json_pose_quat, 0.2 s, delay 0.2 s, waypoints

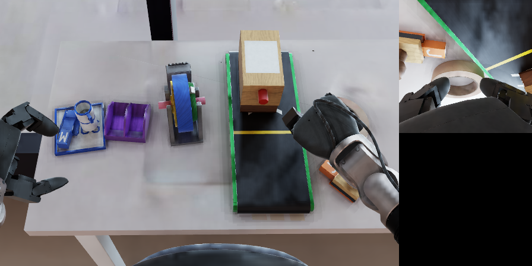R 366 -183 55, 46 -26 -85, 54 84 4, 40, tips -13 52 128, -14 101 126, -47 34 57. L 259 209 167, 33 -72 -61, 94 27 20, 59, tips 30 42 121, 32 111 127, 51 33 44. Camera -14 10 694, 51 1 -86, 3 -100 0
{"right": {"position": [0.366, -0.183, 0.055], "rotation": [0.270, 0.277, 0.920, -0.062], "gripper": 0.040, "thumb": [-0.013, 0.052, 0.128], "index": [-0.014, 0.101, 0.126], "middle": [-0.047, 0.034, 0.057]}, "left": {"position": [0.259, 0.209, 0.167], "rotation": [0.400, 0.573, 0.690, -0.189], "gripper": 0.059, "thumb": [0.030, 0.042, 0.121], "index": [0.032, 0.111, 0.127], "middle": [0.051, 0.033, 0.044]}}

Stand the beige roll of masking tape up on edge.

{"right": {"position": [0.365, -0.243, 0.047], "rotation": [0.119, 0.474, 0.871, -0.059], "gripper": 0.036, "thumb": [-0.013, 0.051, 0.128], "index": [-0.014, 0.103, 0.126]}, "left": {"rotation": [0.399, 0.573, 0.690, -0.188], "gripper": 0.064, "thumb": [0.030, 0.043, 0.121], "index": [0.032, 0.109, 0.127]}}
